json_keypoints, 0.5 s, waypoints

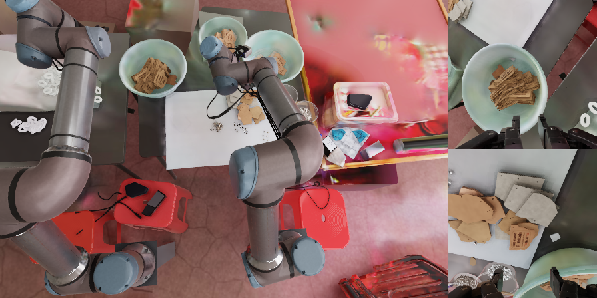R 713 -196 137, 8 -54 -84, 97 24 -6, 61. L 751 356 311, 20 -25 -95, -55 77 -32, 25. Camera 108 -6 1108, 29 -6 -95, -8 -100 4
{"right": {"points": [703.0, -131.1, 237.7, 674.0, -205.2, 139.3, 752.1, -186.1, 134.8]}, "left": {"points": [726.1, 385.8, 424.5, 738.1, 373.6, 303.6, 762.9, 339.1, 317.9]}}

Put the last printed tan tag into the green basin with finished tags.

{"right": {"points": [698.9, -146.9, 129.6, 667.6, -229.4, 38.9, 746.7, -217.9, 36.4]}, "left": {"points": [726.0, 386.0, 424.4, 738.1, 373.6, 303.6, 762.9, 339.1, 317.9]}}
